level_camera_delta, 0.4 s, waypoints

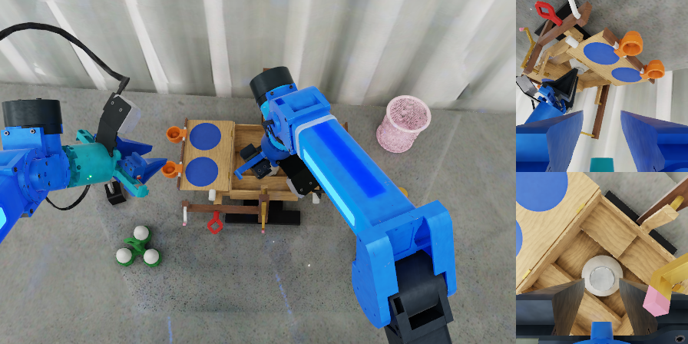R 23 705 364, -17 96 22, 78 0 62, 40. L -163 592 304, 63 63 45, -70 21 69, 39. Camera 802, 1 91 42, 100 -1 0

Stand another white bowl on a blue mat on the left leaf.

R499503500500500500489 L500500500500500500501
